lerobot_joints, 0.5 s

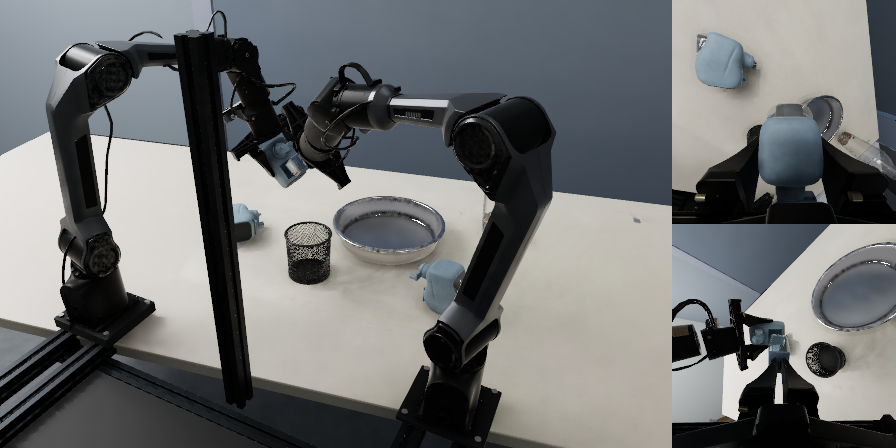R joints 67 81 -63 -30 39 106, 254 17 252, 63 48 -61, -16 -68 -71, 3. L joints -17 99 -82 -9 59 -74, 346 110 192, 27 -24 -93, 76 -55 36, 60. Camera -594 -331 649, 82 28 -50, 33 -94 0
{"right_j1.pos": 67.4, "right_j2.pos": 80.8, "right_j3.pos": -63.4, "right_j4.pos": -30.0, "right_j5.pos": 38.8, "right_j6.pos": 106.4, "right_grip.pos": 3, "left_j1.pos": -16.9, "left_j2.pos": 99.3, "left_j3.pos": -81.8, "left_j4.pos": -8.6, "left_j5.pos": 59.1, "left_j6.pos": -74.1, "left_grip.pos": 60}

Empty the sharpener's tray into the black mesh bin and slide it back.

{"right_j1.pos": 64.4, "right_j2.pos": 79.8, "right_j3.pos": -59.9, "right_j4.pos": -15.8, "right_j5.pos": 44.2, "right_j6.pos": 97.9, "right_grip.pos": 0, "left_j1.pos": -15.9, "left_j2.pos": 98.9, "left_j3.pos": -80.7, "left_j4.pos": -10.2, "left_j5.pos": 59.4, "left_j6.pos": -72.8, "left_grip.pos": 19}
